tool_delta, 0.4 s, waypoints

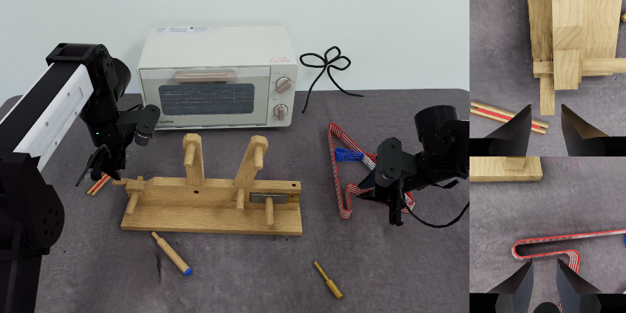R 253 542 476, -49 80 34, 24 -25 94, 20. L -231 517 510, -2 100 5, -8 4 -100, 27. Camera 606, 0 69 73, 100 0 0

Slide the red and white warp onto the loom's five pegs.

R444531487502518542501 L500500500500500500501
